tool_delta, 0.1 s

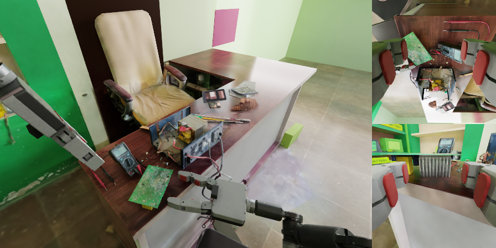R -40 602 423, -96 1 28, 28 2 96, 106. L -294 382 385, 22 95 22, -69 0 72, 105. Base. Camera 627, 0 58 82, 100 0 0

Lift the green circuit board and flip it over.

R502501501500501500499 L502497499500500499499 B500500500
